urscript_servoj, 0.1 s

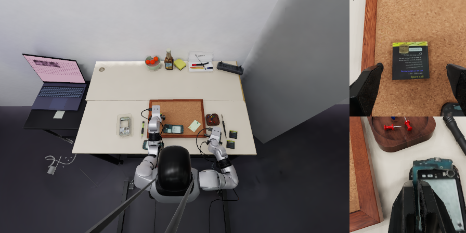R joints -8 -46 7 -19 75 38 -48, 302 -247 24, 72 -20 -66, -26 -96 0, 5. L joints -58 -4 17 13 10 83 2, 411 123 54, 63 0 -78, 2 -100 1, 70. Camera -46 -2 1002, 44 1 -90, 1 -100 -1
servoj([-0.1463, -0.8030, 0.1291, -0.3374, 1.3035, 0.6662, -0.8345]) # right
rq_move(238) # right
servoj([-1.0041, -0.0634, 0.2923, 0.2277, 0.1661, 1.4437, 0.0266]) # left
rq_move(35) # left

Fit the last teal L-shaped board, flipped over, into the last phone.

servoj([-0.1401, -0.7909, 0.1454, -0.3245, 1.2844, 0.6544, -0.8212]) # right
rq_move(251) # right
rq_move(33) # left
